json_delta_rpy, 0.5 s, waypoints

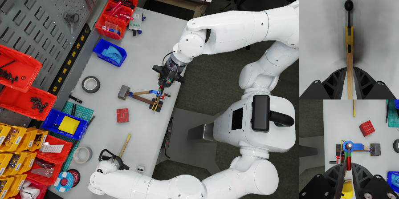R 407 -91 260, 23 23 -95, 97 -17 19, 8. L 554 299 15, -1 -13 -99, 98 -19 1, 11. Camera 406 179 966, 6 -26 -96, -98 -22 0

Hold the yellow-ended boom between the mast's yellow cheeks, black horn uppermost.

{"right": {"position": {"x": 0.1, "y": -0.8, "z": 0.1}, "rotation": {"roll": 0.4, "pitch": 0.0, "yaw": -1.4}, "grip": 0.00}, "left": {"position": {"x": -0.1, "y": 0.0, "z": 0.0}, "rotation": {"roll": 0.0, "pitch": 0.0, "yaw": 0.1}, "grip": 0.00}}
